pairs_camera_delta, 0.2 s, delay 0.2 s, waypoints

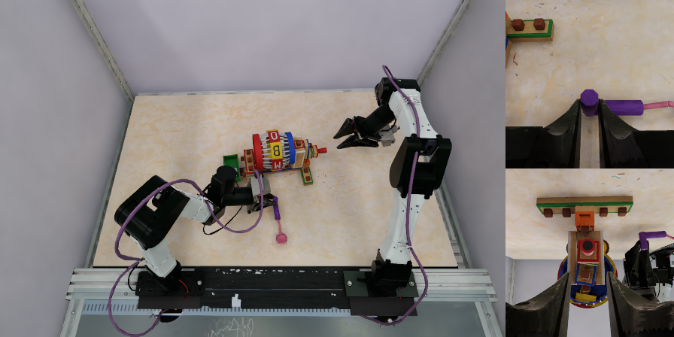R 283 -86 985, -46 50 74, 11 86 -50, 36. L 64 101 983, 96 0 28, 13 88 -46, 16. Camera 959, -4 -50 -87

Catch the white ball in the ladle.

R: position x=+0 y=+0 z=+0 rotation rx=+0.0 ry=-0.1 rz=+0.5 grip=+1 | L: position x=-3 y=+10 z=+17 rotation rx=-2.0 ry=+0.6 rz=-0.8 grip=-15
